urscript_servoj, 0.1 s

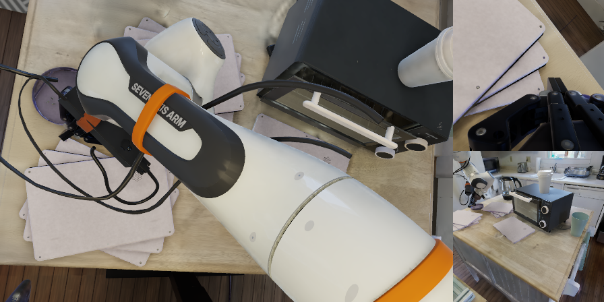R joints -7 43 27 -103 35 128 28, 541 324 53, -31 65 -70, 67 66 32, 2. Camera 454 202 735, 7 -26 -96, -3 -97 26
servoj([-0.1220, 0.7428, 0.4714, -1.8050, 0.6066, 2.2351, 0.4888])
rq_move(249)

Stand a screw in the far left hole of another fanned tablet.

servoj([-0.1602, 0.7944, 0.4929, -1.7537, 0.7097, 2.1153, 0.6377])
rq_move(255)
